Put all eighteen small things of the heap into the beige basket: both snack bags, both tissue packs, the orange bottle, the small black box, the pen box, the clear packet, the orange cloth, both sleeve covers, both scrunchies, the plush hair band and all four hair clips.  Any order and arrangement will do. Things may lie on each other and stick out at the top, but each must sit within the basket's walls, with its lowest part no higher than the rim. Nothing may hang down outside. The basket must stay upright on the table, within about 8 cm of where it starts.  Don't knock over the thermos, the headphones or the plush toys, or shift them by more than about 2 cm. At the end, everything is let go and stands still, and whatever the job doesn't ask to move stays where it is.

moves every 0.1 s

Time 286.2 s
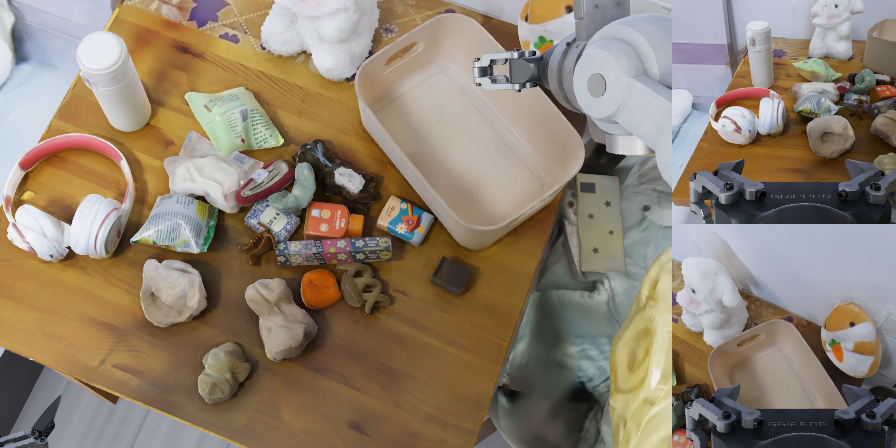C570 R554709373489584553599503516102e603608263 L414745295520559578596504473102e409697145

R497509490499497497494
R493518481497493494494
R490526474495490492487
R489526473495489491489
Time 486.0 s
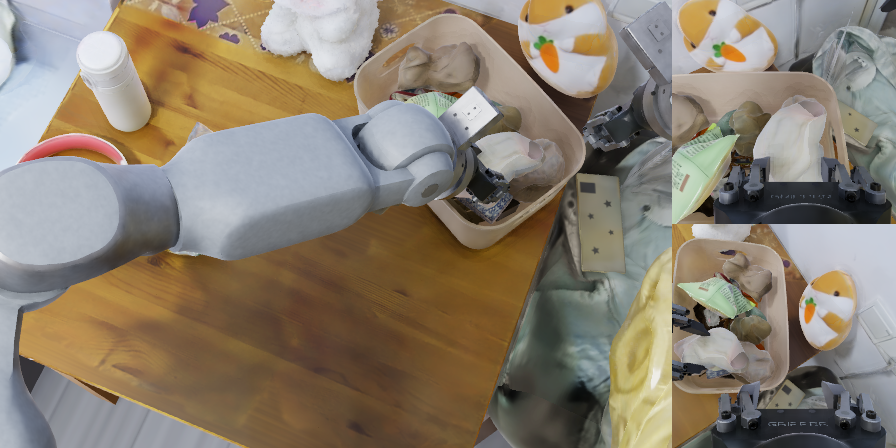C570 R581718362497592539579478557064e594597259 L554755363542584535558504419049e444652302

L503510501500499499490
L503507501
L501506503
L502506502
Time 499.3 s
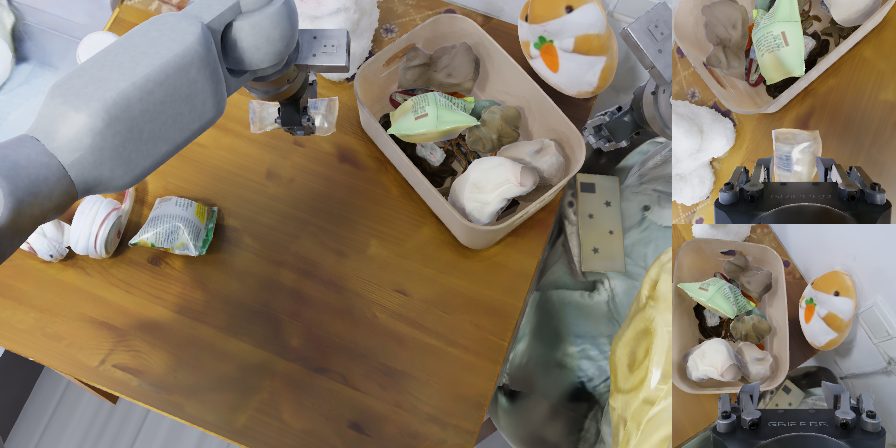C570 R581718362497592539579478557064e594597259 L497754382518595523497524403043e425656300

L532484500502490491490
L528486499501492492490
L528486499501492492490
L531485501501489491490
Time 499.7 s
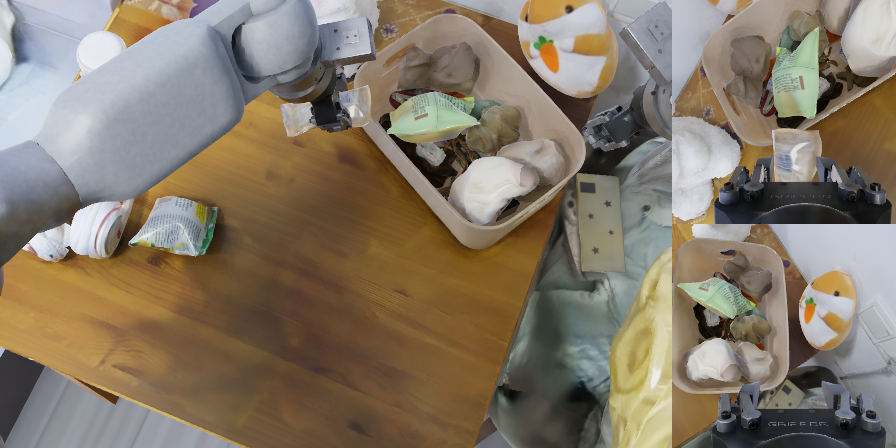C570 R581718362497592539579478557064e594597259 L507749382525593527511525404043e425658300

L528487500501492492490
L524487502502493494490
L530488501501490491490
L528488500501493493490
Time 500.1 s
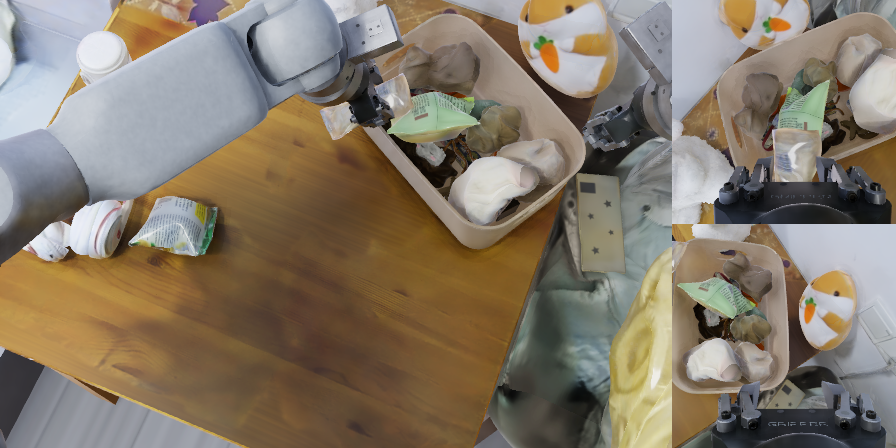C570 R581718362497592539579478557064e594597259 L521744382534588532530522407043e429651301

L529490499500493493490e511491501
L532491501500491492490e512496501
L532490501501493493490
L533494499500493492490
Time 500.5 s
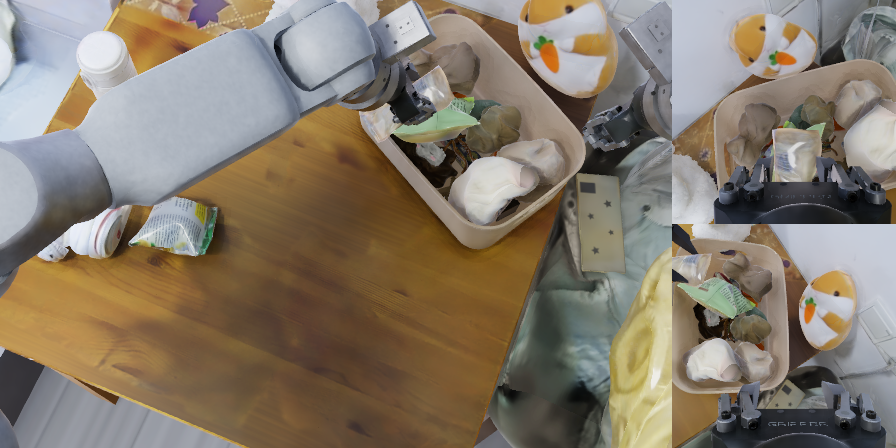C570 R581718362497592539579478557064e594597259 L533741383540584536543518412043e433650301

L535498499499492491490
L538499497499493490490e516506502
L533508500499493491490e516507501
L526518503500493492490
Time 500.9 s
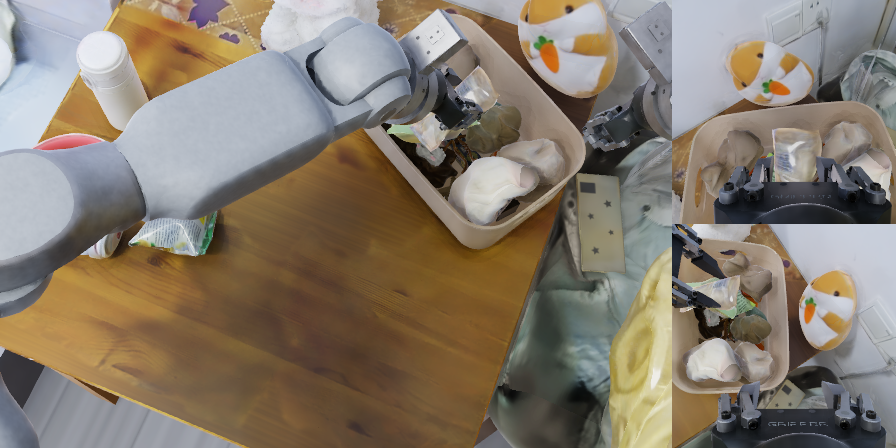C570 R581718362497592539579478557064e594597259 L547743382547579540554510417043e438655302

L524523501499493492490
L516514499499496495490
L509511501500498498490e508503500
L503513503e507501500
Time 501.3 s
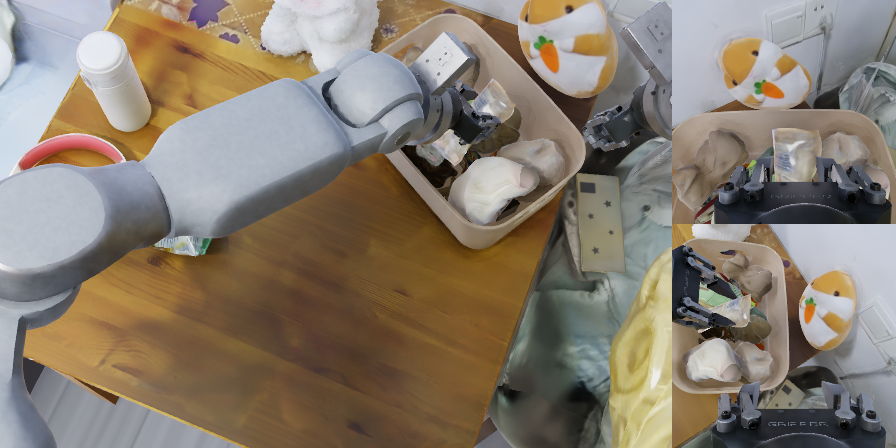C570 R581718362497592539579478557064e594597259 L552750382549577541559505420043e441661302

L500516501501499500490
L500513501
L501511501
L501508502
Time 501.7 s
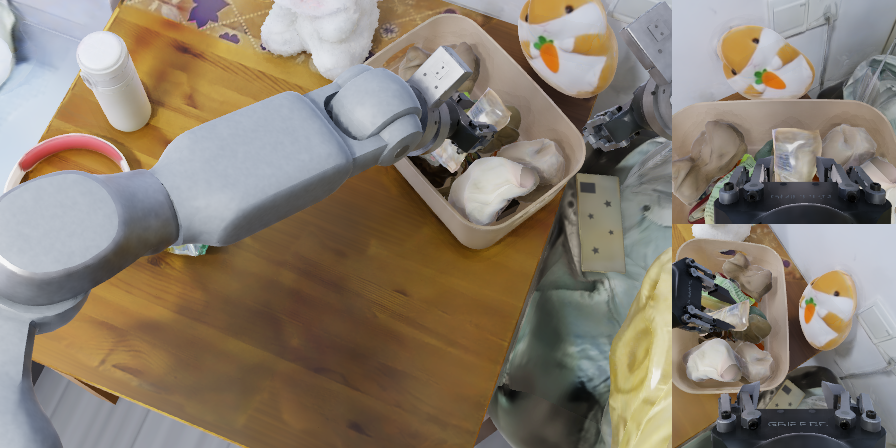C570 R581718362497592539579478557064e594597259 L552755382549576542560505420043e443664301

L502506500
L501506500500500499490
L500506501
L499507501e504499500
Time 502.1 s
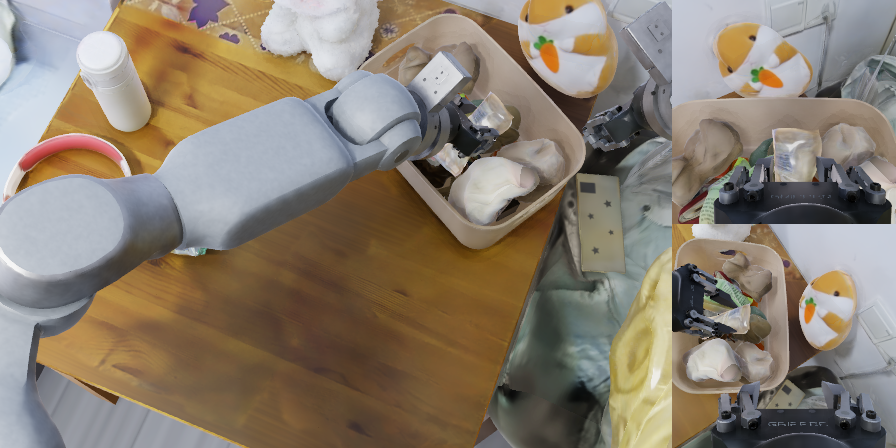C570 R581718362497592539579478557064e594597259 L553757382551575542560504420043e443665301

L499507501e504498500
L497505501
hold
hold
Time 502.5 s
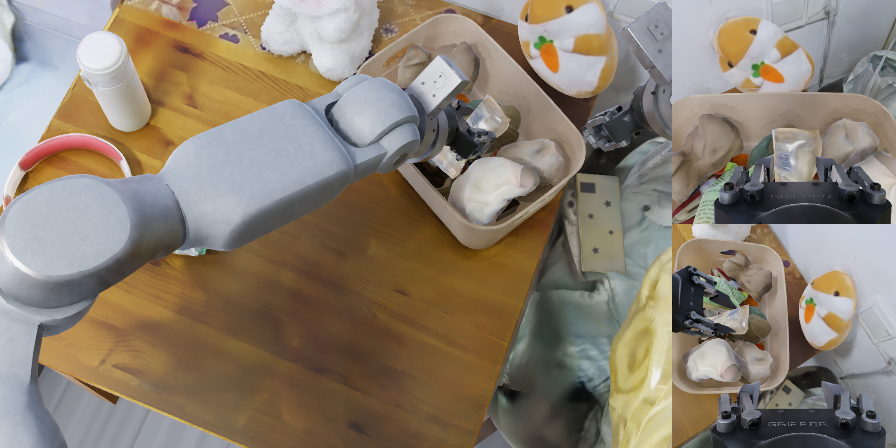C570 R581718362497592539579478557064e594597259 L552759382550576542560504420043e444665301

hold
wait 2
L501502501
L501504500
L501507499
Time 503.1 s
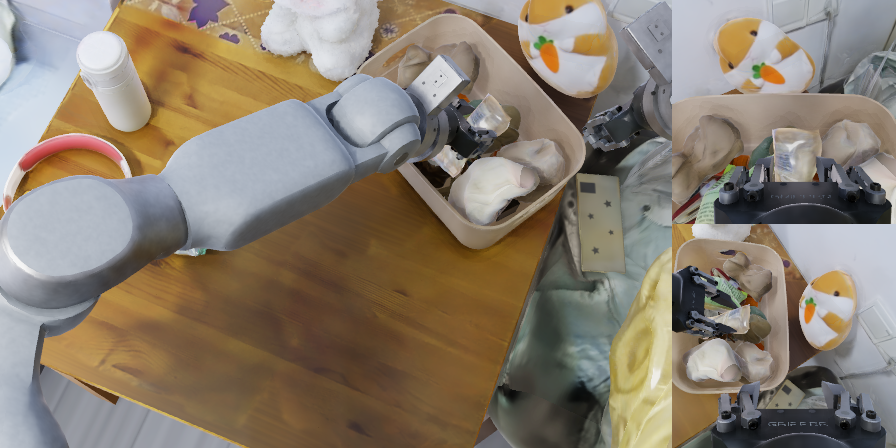C570 R581718362497592539579478557064e594597259 L553760383550576542560504420043e445665301

L500506499
L500506499
L500506500
L500508499
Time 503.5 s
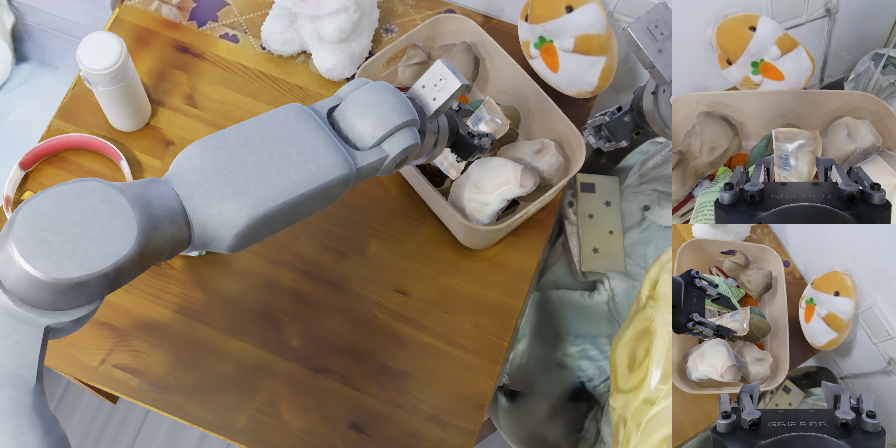C570 R581718362497592539579478557064e594597259 L553762382550576542560504420043e445667301

L499506499
L499506500
L499507500
L499508499
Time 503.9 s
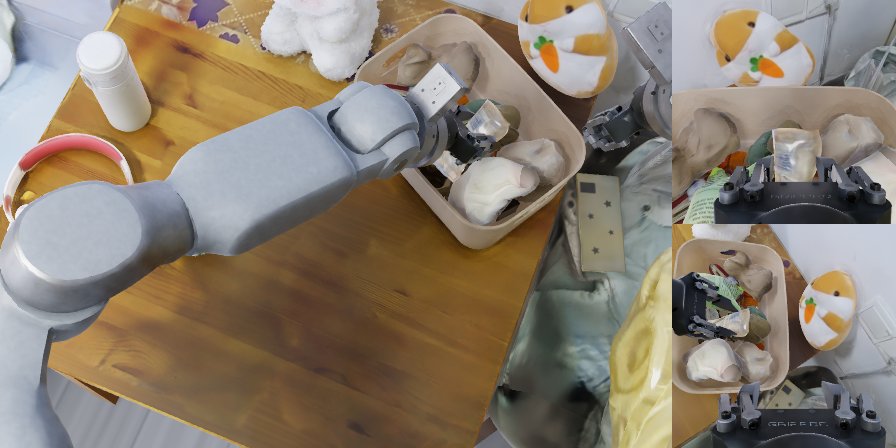C570 R581718362497592539579478557064e594597259 L553763382550575542560504420043e446668301

L499506499
L498506500
L498507501
L498509500
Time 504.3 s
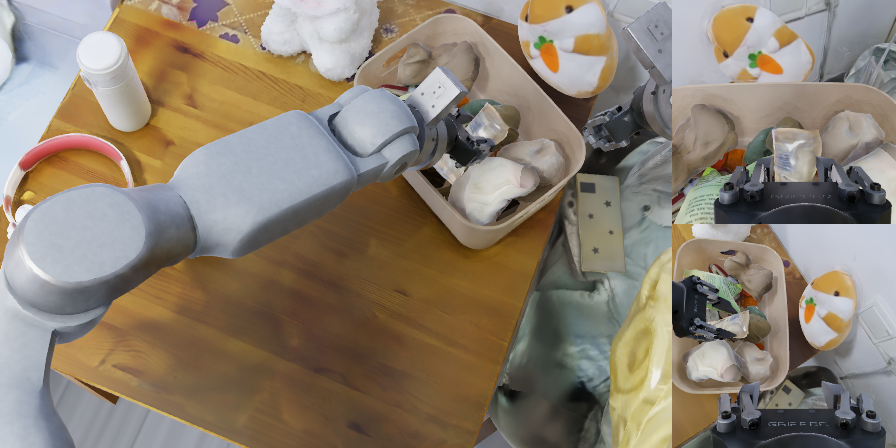C570 R581718362497592539579478557064e594597259 L553765382551575542560504420043e446669301

L498507500
L500500500
L500500500
hold
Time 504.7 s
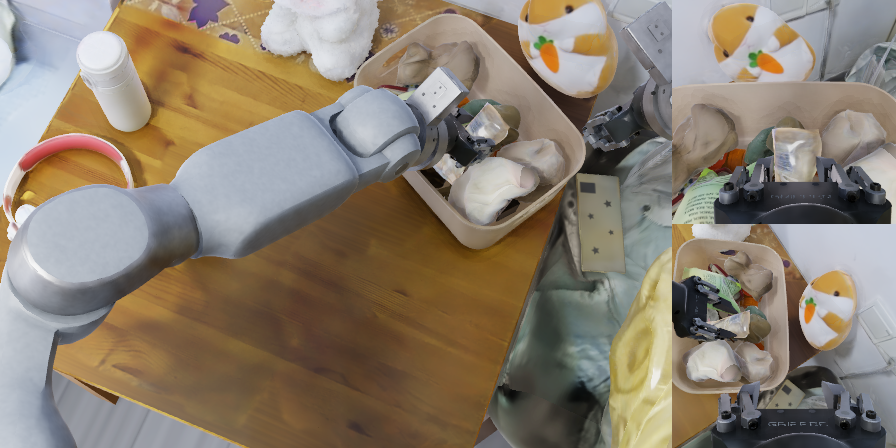C570 R581718362497592539579478557064e594597259 L553765383550576542560504420043e447669301

hold
hold
hold
L500501500500500499516
L500501499500500499516
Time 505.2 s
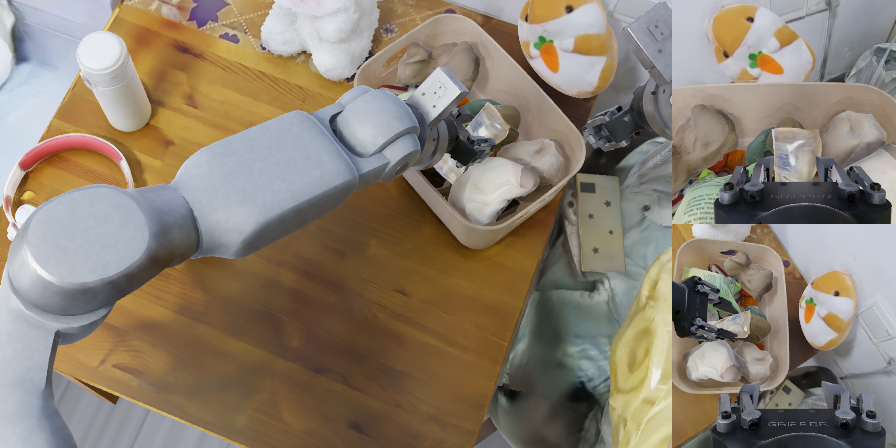C570 R581718362497592539579478557064e594597259 L553765383551575542560504420049e447669301

L499501499500500500514
L499500500500500500505
hold
hold
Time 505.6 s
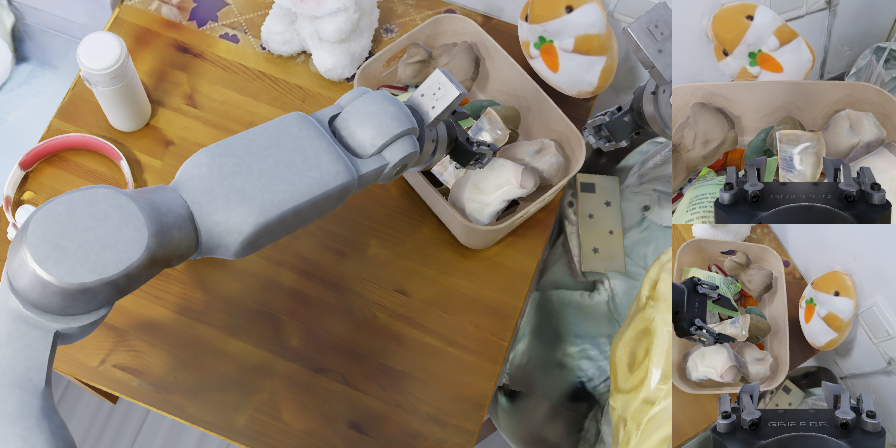C570 R581718362497592539579478557064e594597259 L553766382551575542560504420058e446669301

hold
L493489495501500501500
L486479489
L479476484502503503500
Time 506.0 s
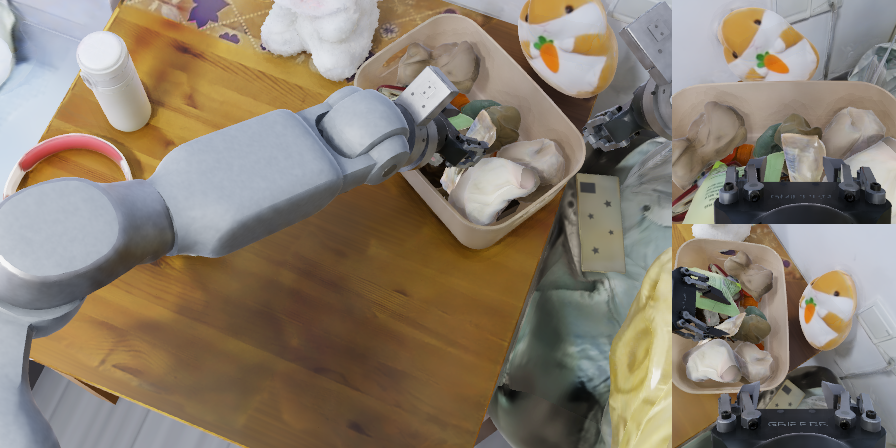C570 R581718362497592539579478557064e594597259 L548761381549576543560507421058e440665301

L477480480503505505500
L476484480503505506500
L474490481503506506506
L471494482504506507506
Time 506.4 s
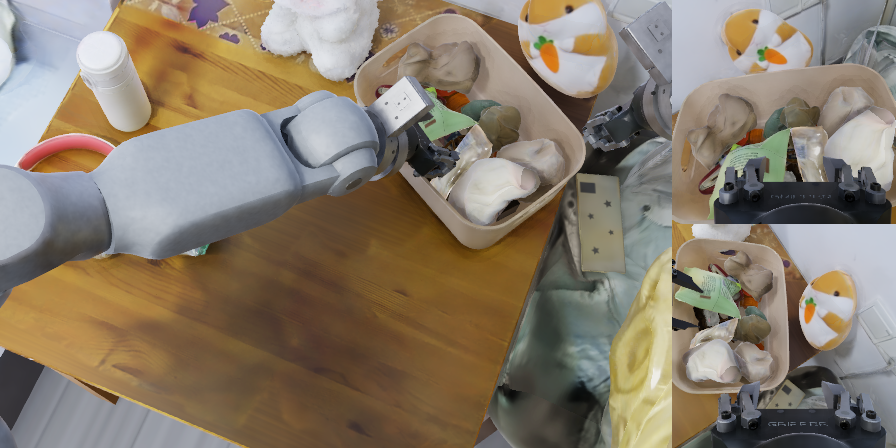C570 R581718362497592539579478557064e594597259 L539755376546577544555514418059e429657301

L468497483504505507505
L469498482504506507507
L468500483504506508506
L467501484504506508500e485476494
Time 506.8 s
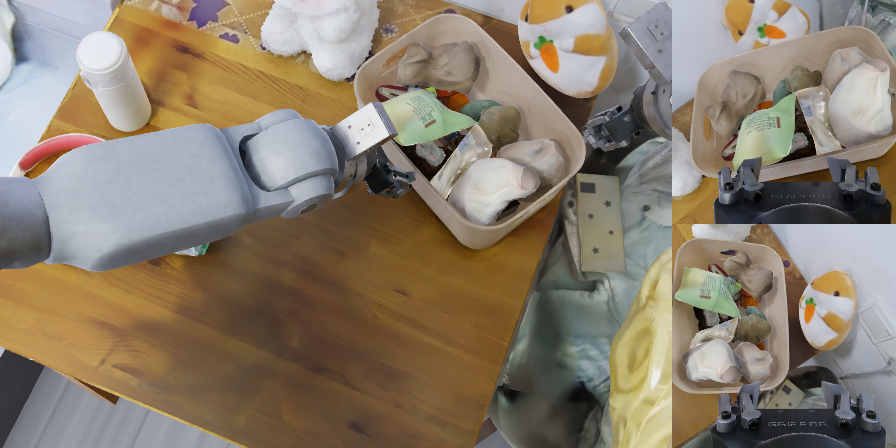C570 R581718362497592539579478557064e594597259 L523754370541579546546526415068e418650298

L468502484504506508506e487474494
L466503485504506509505
L467503485503506509500
L467503486503506509506
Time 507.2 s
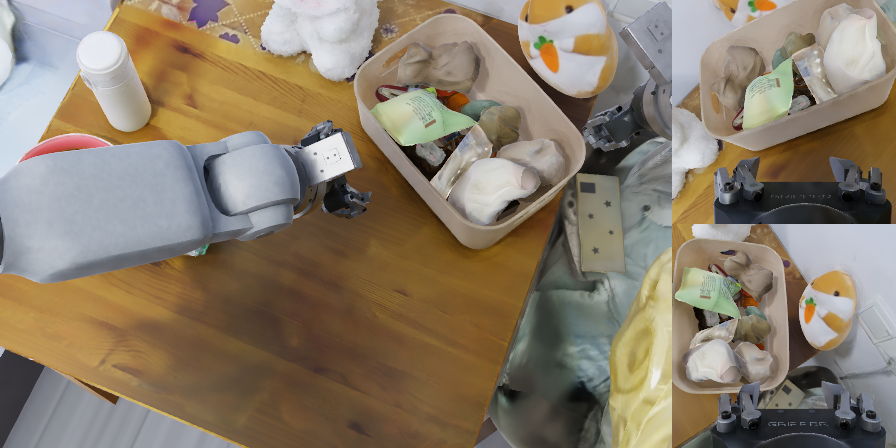C570 R581718362497592539579478557064e594597259 L509755365535581548535536413074e413641295

L466504486504506509506
L466505485503506509505e491478492
L467505485503507508507e494477492
L467503487504507509505
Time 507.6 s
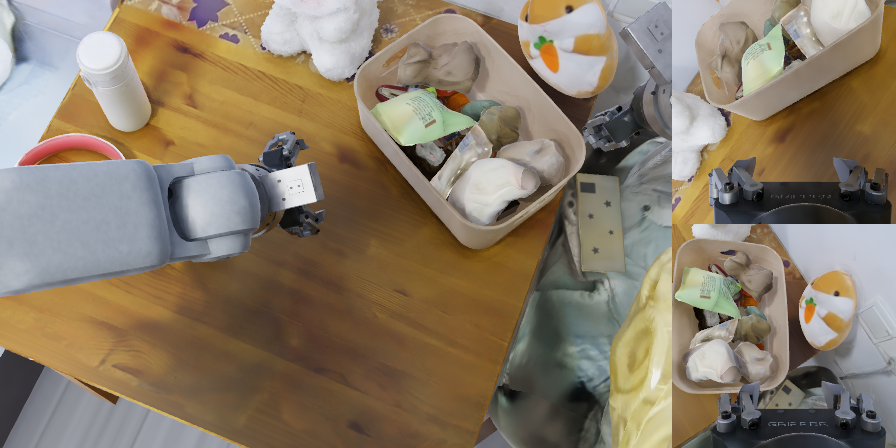C570 R581718362497592539579478557064e594597259 L495756360529582549522545413081e409634292

L465506485503506509500
L467505486503506509506
L466505487502506509506
L467505486502506508500e497482492
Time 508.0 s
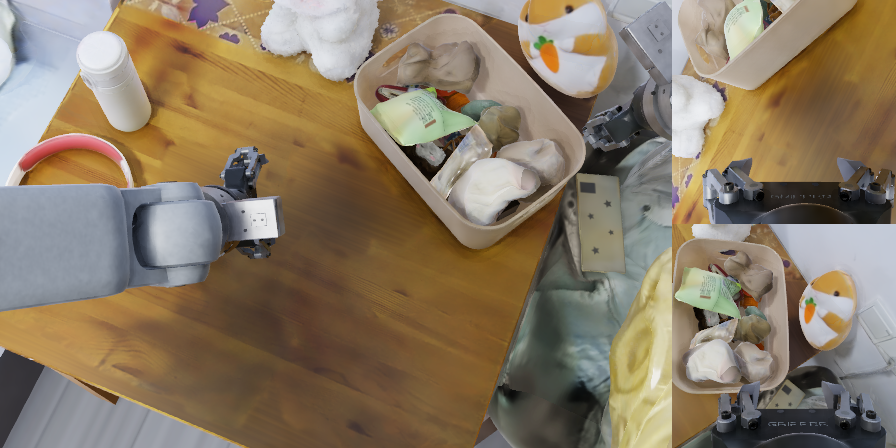C570 R581718362497592539579478557064e594597259 L483758356523583551510550414087e405629289

L465505487502506508506e498481492
L465506487502506509505
L467505487502506508500
L466506486502505507500
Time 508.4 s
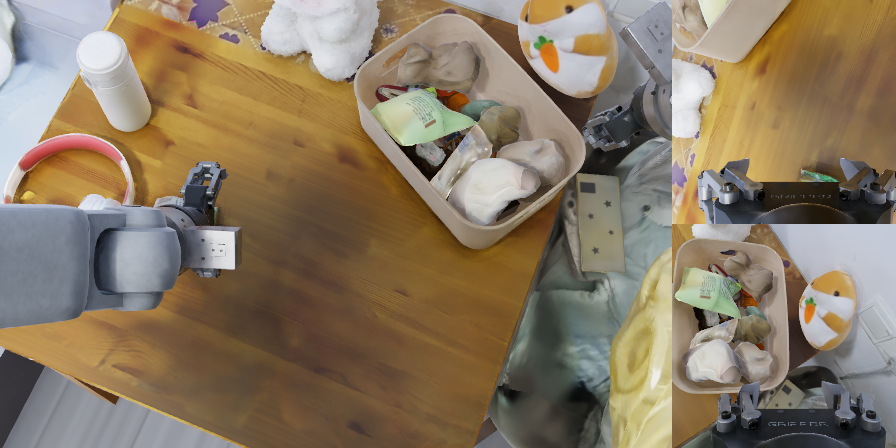C570 R581718362497592539579478557064e594597259 L469760352518584552496553416092e403623286

L466506487501505507500
L470505488501505507500e500488494
L480503492501503504500e504489497
L485504494501502503500
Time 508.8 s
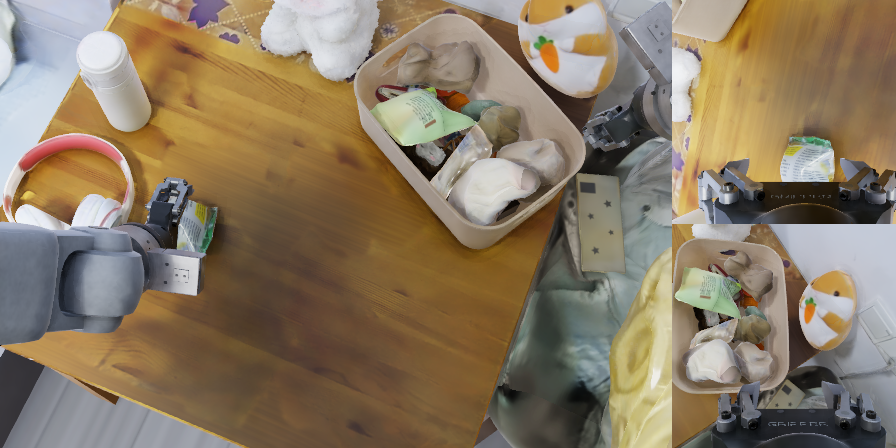C570 R581718362497592539579478557064e594597259 L456762347514584553487554417092e402619283

L485504496501502503500
L486504496501502503500
L489503497500502502500
L491502498500502502500
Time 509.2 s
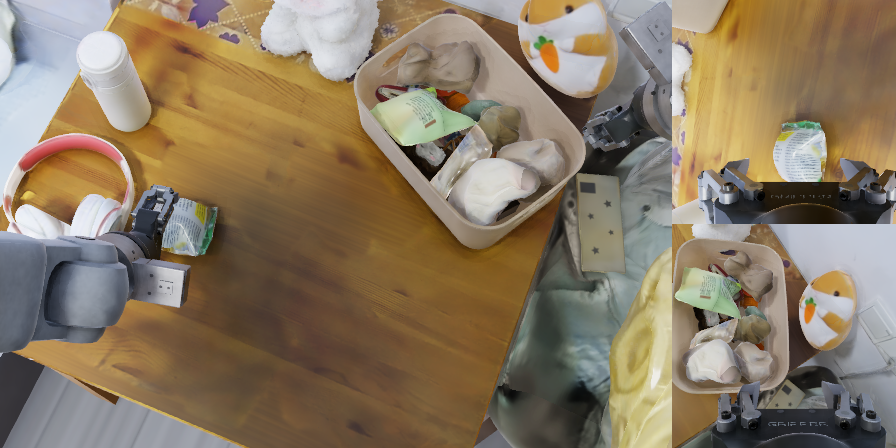C570 R581718362497592539579478557064e594597259 L451763346512584553482554418092e401618282

L492502499
L493502499
L494502499501501501500e506496501
L495501499e508495502
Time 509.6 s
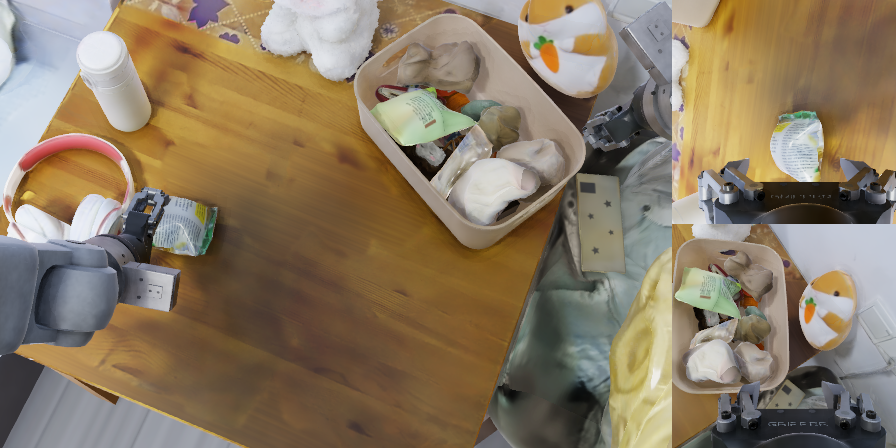C570 R581718362497592539579478557064e594597259 L448764345511584553481555419092e402618282

L495501498500501502500
L496501499
hold
hold
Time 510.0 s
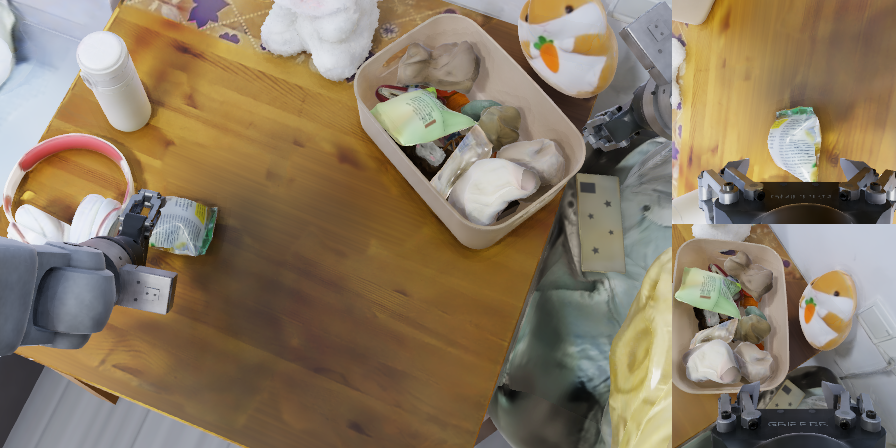C570 R581718362497592539579478557064e594597259 L447764345511584553480554419092e403618283

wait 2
L501508503500499500500
L501516506500498500500
L503524512
L503525516501498500500
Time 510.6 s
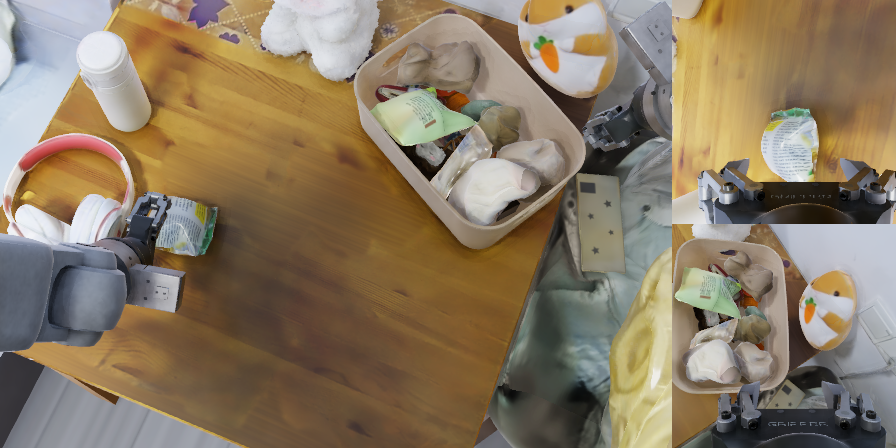C570 R581718362497592539579478557064e594597259 L448772347509584553481554418092e405623286

L503522516
L501511510
L501508509
L503510508
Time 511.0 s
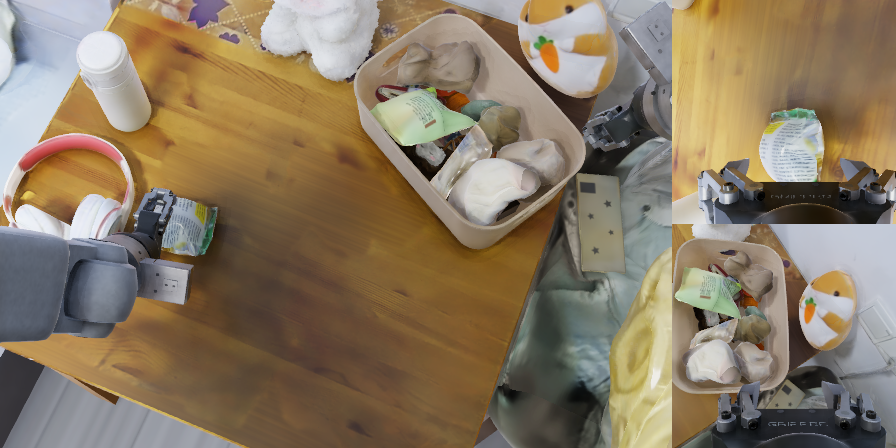C570 R581718362497592539579478557064e594597259 L448777351509584554481554418092e407628290

L503511508
L502508507
L501506507
L502506505
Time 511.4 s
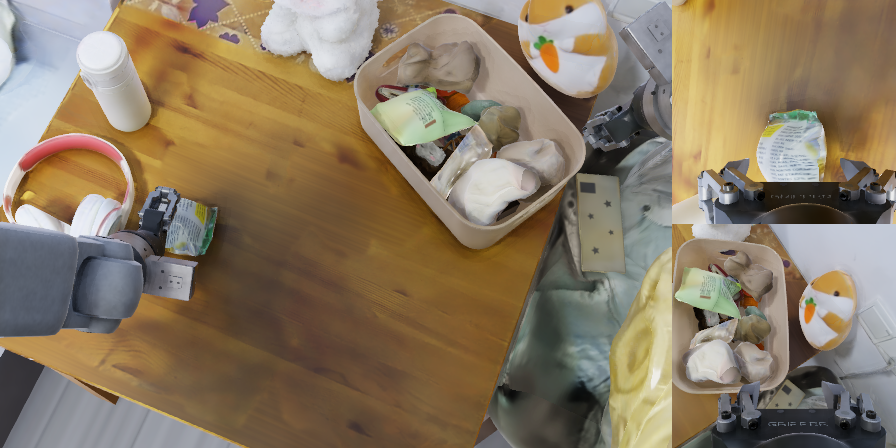C570 R581718362497592539579478557064e594597259 L448781353509584554481554418092e409632292

L502505505
L502505504
L502505505
L502504504
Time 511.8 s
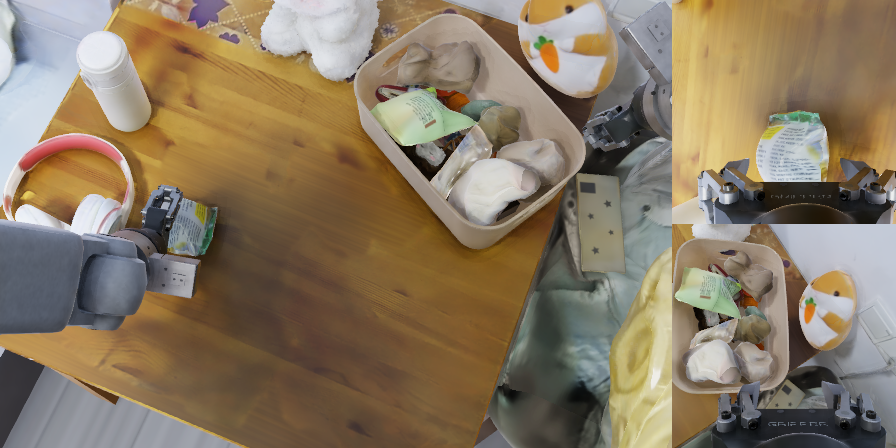C570 R581718362497592539579478557064e594597259 L449783354509584554481555418092e409633292

L501502502500500500460
L501501501499500500460
L501500500499500500460
L501500500500500500460
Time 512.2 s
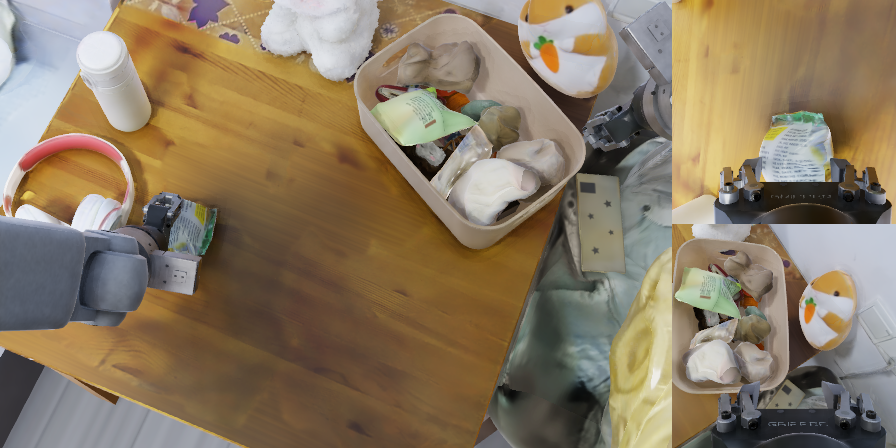C570 R581718362497592539579478557064e594597259 L449783355509584554481554418065e410634293

L501501499500499500460
L501501499500499500460
hold
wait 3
L509489502499499498490
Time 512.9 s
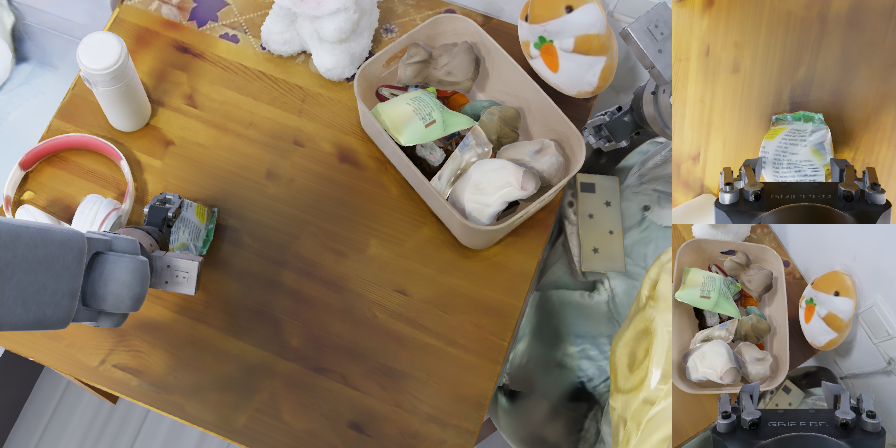C570 R581718362497592539579478557064e594597259 L449783355508584553482554418065e410633293

L517477504499498496490
L527472510500497494490
L530477512499495493490
L530480512498495493490
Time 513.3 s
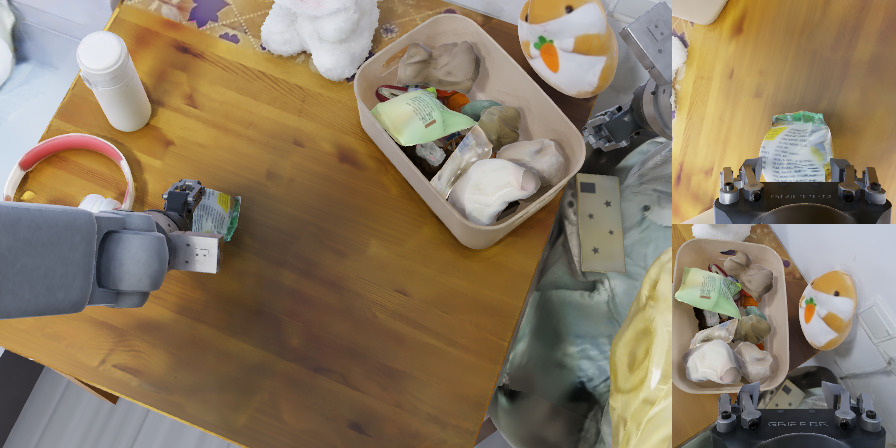C570 R581718362497592539579478557064e594597259 L460775357513585551491552415065e410629292

L521484512500497496490
L521484512500496496490
L526484511499494494490
L533481515499494492490e501502501
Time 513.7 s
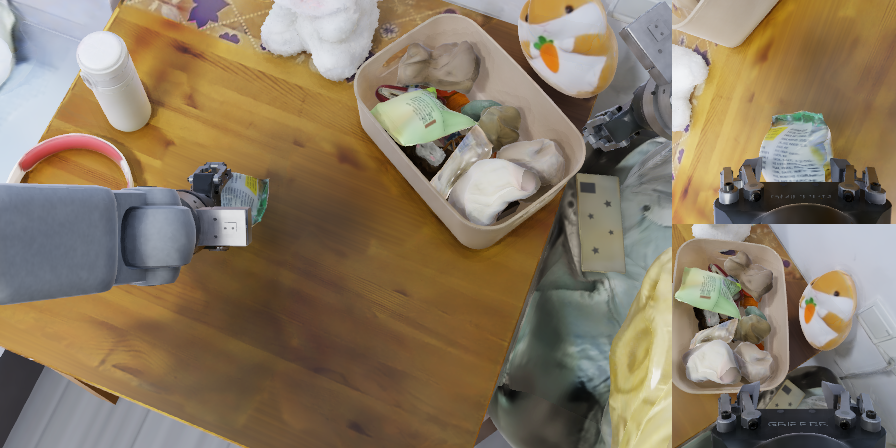C570 R581718362497592539579478557064e594597259 L470769360516585550501551414065e412629292

L522486511499496494490
L521487511499496494490
L525486512498494493490
L532482515498494492490
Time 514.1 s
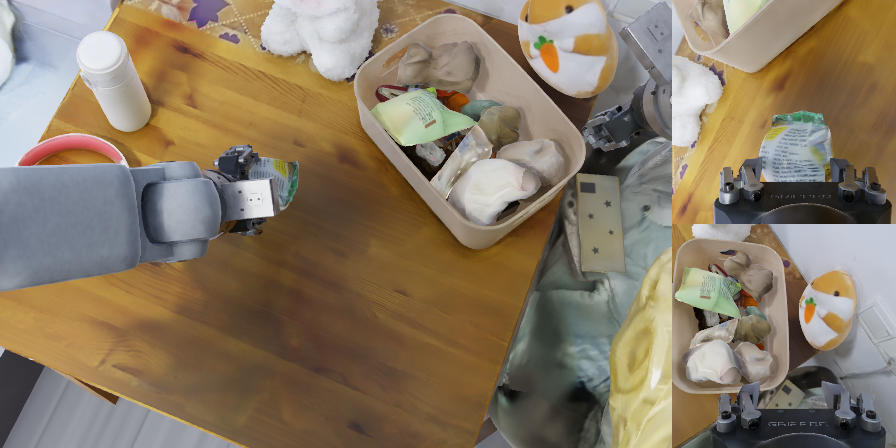C570 R581718362497592539579478557064e594597259 L481764363521585549512547413065e413630293

L522487511499496495490
L521488511499495495490
L526487511497494493490
L534483514497494491490
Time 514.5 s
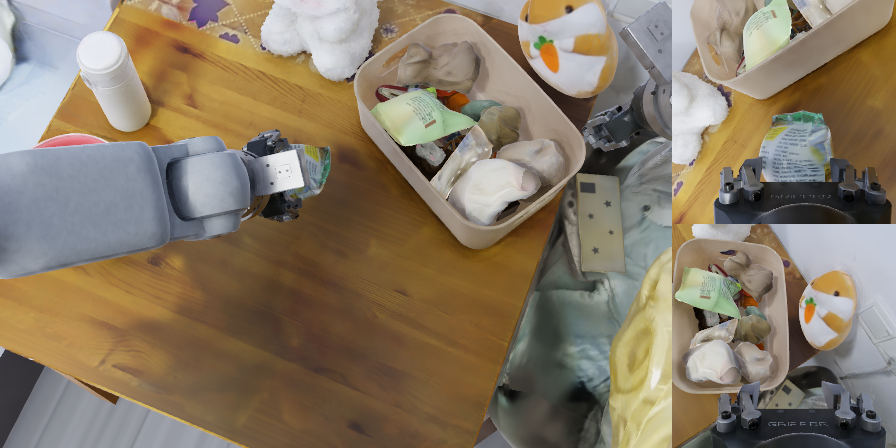C570 R581718362497592539579478557064e594597259 L492760366525585547522542412065e415631294

L521487513499495494490
L521488511499495495490
L526487512497494493490e514499504
L534483515497494492490e516500505
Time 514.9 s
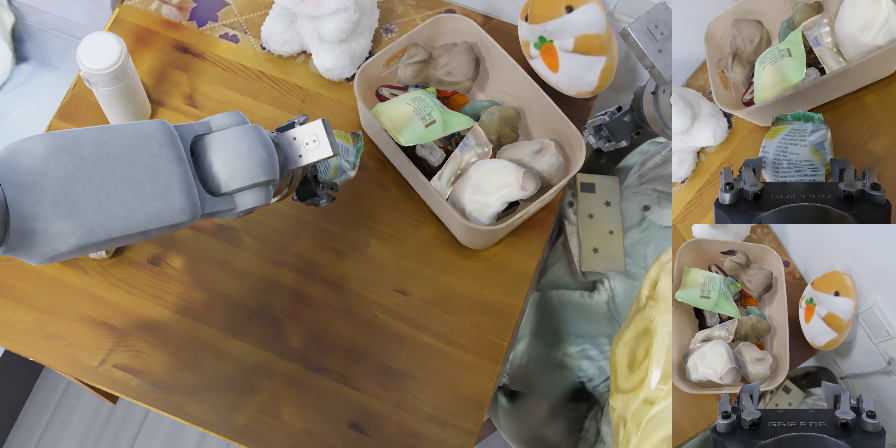C570 R581718362497592539579478557064e594597259 L501756368529584545531536412065e419632295

L521486514499495495490
L521488512498495495490
L526488512497494493490
L534484515497494492490
